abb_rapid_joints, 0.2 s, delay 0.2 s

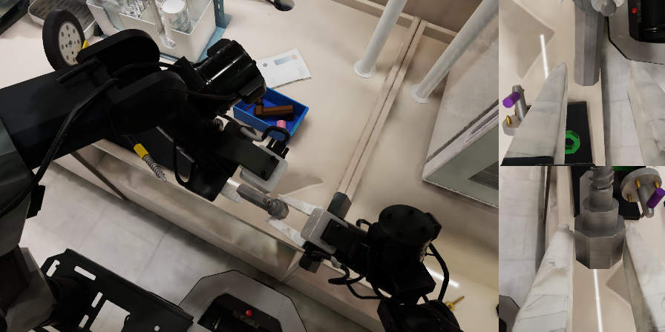R joints 36 117 -47 -41 41 -33, 295 35 177, 16 92 -36, 97 -8 22, 28. L joints -29 116 -103 63 -23 65, 297 95 221, 4 -42 -91, -99 9 -9, 39. Camera 145 13 695, 35 17 -92, 44 -90 0
T_ROB_R: MoveAbsJ [35.9,117.2,-47.4,-41.0,41.0,-32.6], vmax, fine, tool0;
T_ROB_R: g_MoveTo 27.6;
T_ROB_L: MoveAbsJ [-28.5,116.3,-103.3,63.4,-23.4,64.5], vmax, fine, tool0;
T_ROB_L: g_MoveTo 38.6;

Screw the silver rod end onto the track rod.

T_ROB_R: MoveAbsJ [57.9,136.3,-42.0,-81.7,10.3,-23.2], vmax, fine, tool0;
T_ROB_R: g_MoveTo 0.0;
T_ROB_L: MoveAbsJ [-14.2,112.2,-89.8,66.6,-23.6,91.1], vmax, fine, tool0;
T_ROB_L: g_MoveTo 39.7;
